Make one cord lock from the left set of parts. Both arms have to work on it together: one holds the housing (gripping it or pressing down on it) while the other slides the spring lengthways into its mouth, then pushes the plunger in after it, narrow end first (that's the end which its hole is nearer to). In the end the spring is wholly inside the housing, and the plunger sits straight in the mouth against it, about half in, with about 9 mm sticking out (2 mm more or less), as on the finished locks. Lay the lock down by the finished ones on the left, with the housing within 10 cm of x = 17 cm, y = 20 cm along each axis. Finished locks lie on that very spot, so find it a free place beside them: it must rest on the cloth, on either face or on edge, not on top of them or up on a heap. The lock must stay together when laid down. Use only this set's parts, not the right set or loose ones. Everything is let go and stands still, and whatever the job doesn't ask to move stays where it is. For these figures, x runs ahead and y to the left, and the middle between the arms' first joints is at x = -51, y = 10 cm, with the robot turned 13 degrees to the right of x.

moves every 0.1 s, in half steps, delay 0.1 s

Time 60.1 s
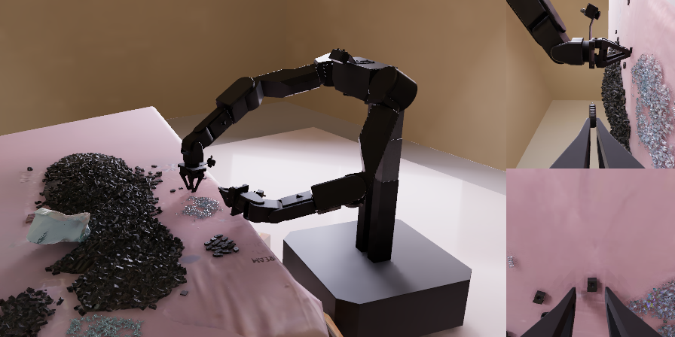C520 R442696724495600496566500425029e493604770 L472676680430489571489599505006e579658639

R497504497
R499504497
R501506498
R503506499
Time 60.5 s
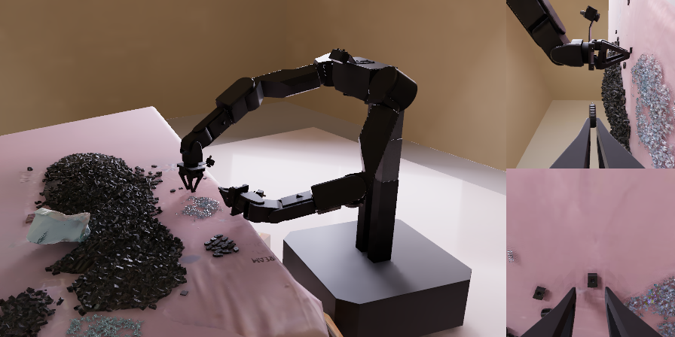C520 R441695724495600496566500425029e493604769 L472676680430489571489599505006e579658639

R503506499
R503506499
R503504499
hold
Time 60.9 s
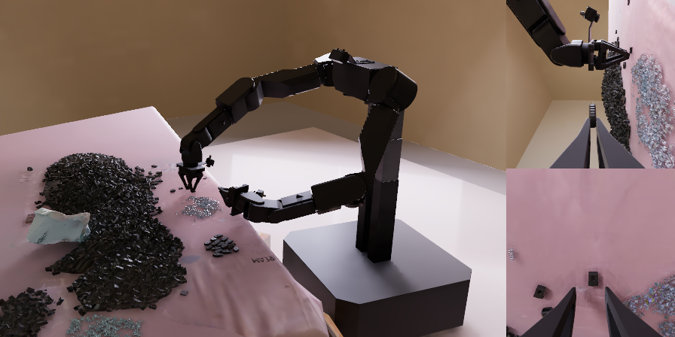C520 R441695724495600496566500425029e493604768 L472676680430489571489599505006e579658639

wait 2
R503500499
R504500501
R506498502
R507498505
R509498505
R507498511
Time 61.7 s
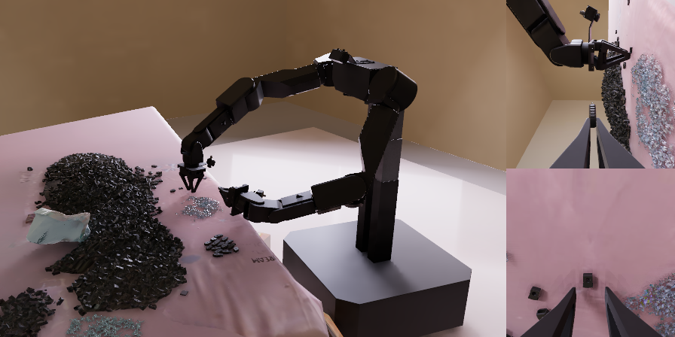C520 R442695723496600496566500425029e493604768 L472676680430489571489599505006e579658639

R504498512
R504494508
R502494507
R499492504
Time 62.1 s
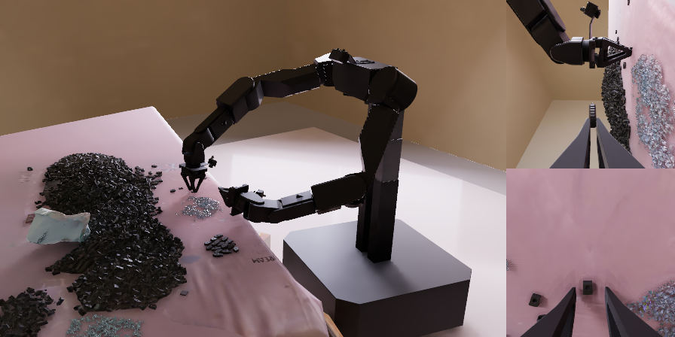C520 R443696724496600496566499425029e493604770 L472676680430489571489599505006e579658639

R496492505
R496492505
R496494505
R496496505
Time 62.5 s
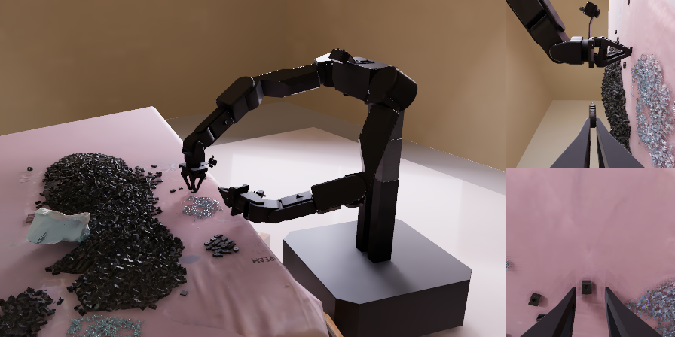C520 R443695724496600496566499425029e493604771 L472676680430489571489599505006e579658639

R499498504
hold
hold
hold
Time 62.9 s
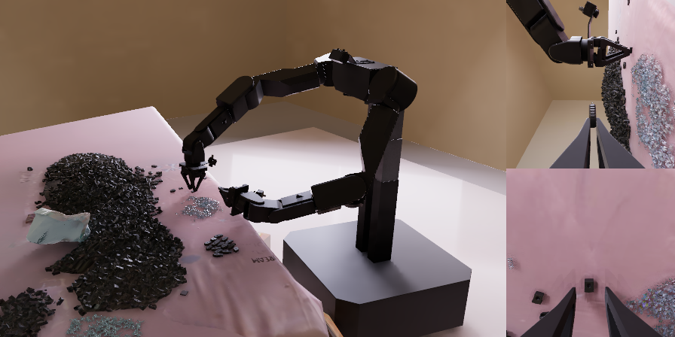C520 R443695724496600495566499425029e492603771 L472676680430489571489599505006e579658639

hold
R499502502500500500488
R499502502500500500488
R499502502500500500493
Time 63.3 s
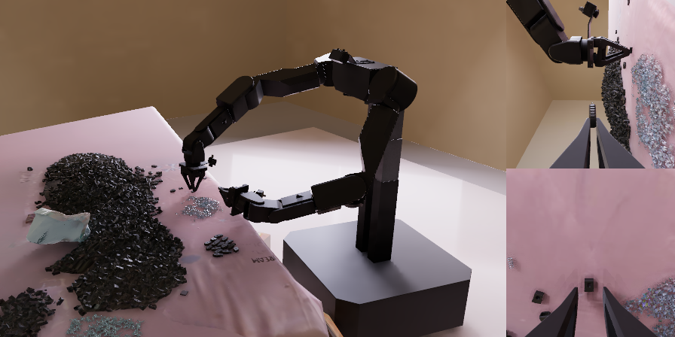C520 R443695724496600495566499425021e492603771 L472676680430489571489599505006e579658639

hold
R499504502500500500483
R499502502500500500483
R499502502500500500495
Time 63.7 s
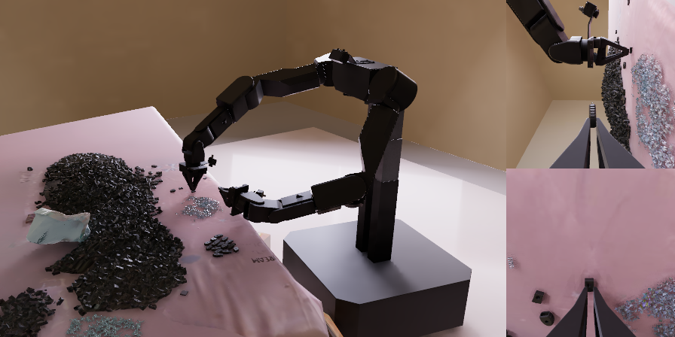C520 R443695724496600495566499425003e492603771 L472676680430489571489599505006e579658639

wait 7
R500498500
R500494500
R500492500500500500514
R500492500500500500513
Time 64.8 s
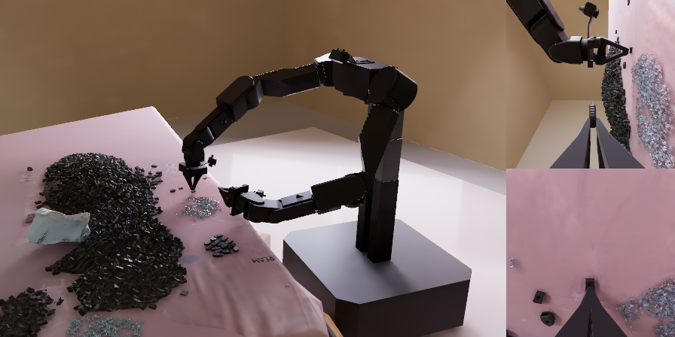C520 R443695725496600495566499425001e492603771 L472676680430489571489599505006e579658639

R501492496500500500517
R500492494499498502507
R501490492
R500490494
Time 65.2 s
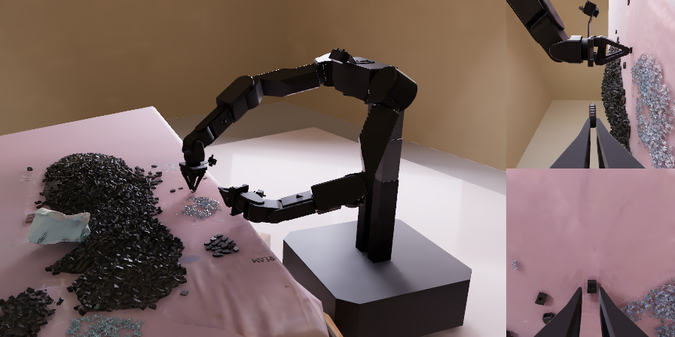C520 R443695725496600495566499425017e492603772 L472676680430489571489599505006e579658639

R499492496
R499494496
hold
hold
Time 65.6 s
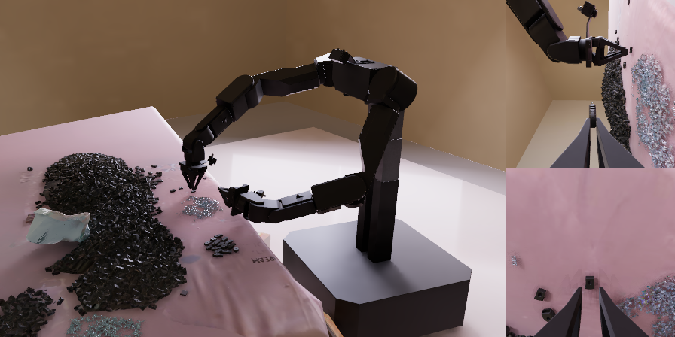C520 R443694724495600495566499425017e492602772 L472676680430489571489599505006e579658639

hold
hold
hold
R500502500
R500504500
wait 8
R501500503
R501498503
R504498501
R505498504
R507496505
R506494506
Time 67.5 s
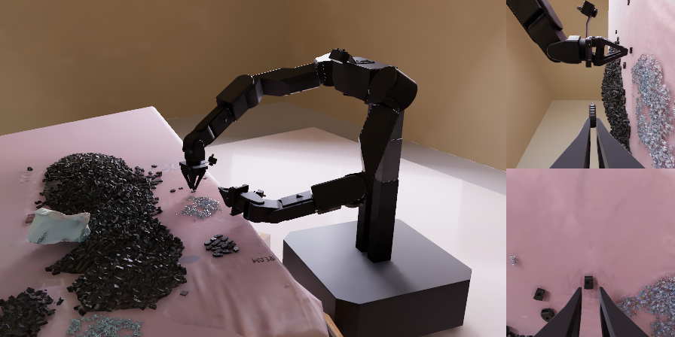C520 R443694725495600495566499425017e492602772 L472676680430489571489599505006e579658639

R503494503
R500492500
R498492499
R498492499
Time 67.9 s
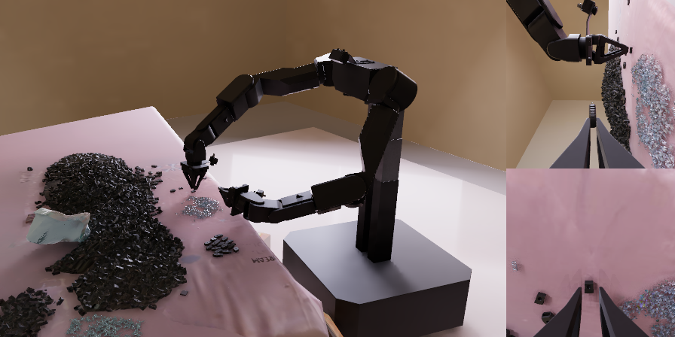C520 R444694725496600495566499425017e492602773 L472676680430489571489599505006e579658639

R498494499
R497494501
hold
hold
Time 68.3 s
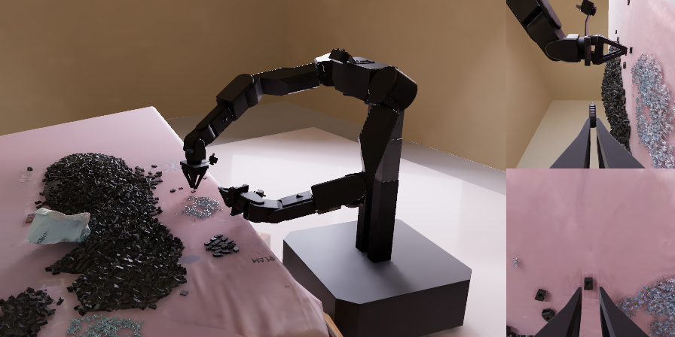C520 R444693725495600495566499425017e492601774 L472676680430489571489599505006e579658639

hold
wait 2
R495506496500500500506
R490512492500500500506
R491514495
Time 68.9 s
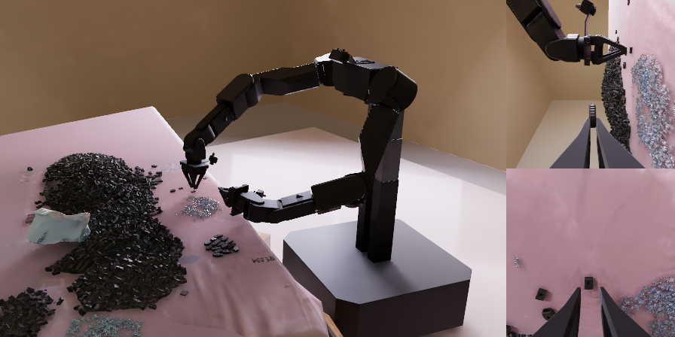C520 R443693725495600494567499425021e492601773 L472676680430489571489599505006e579658639

R492514493
R496520492
R496522494
R501526496
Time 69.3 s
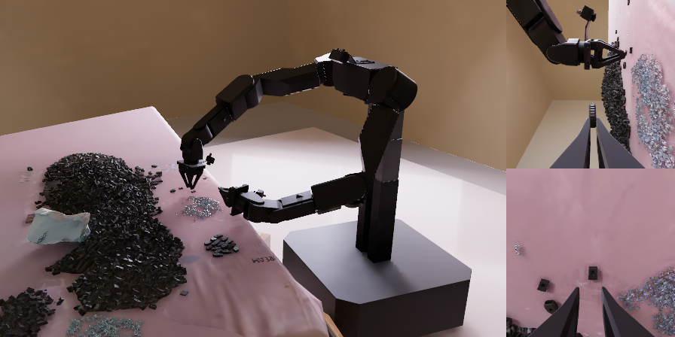C520 R441693724494600494567500425022e492602771 L472676680430489571489599505006e579658639

R502526501
R504526501
R504524499
R505518498
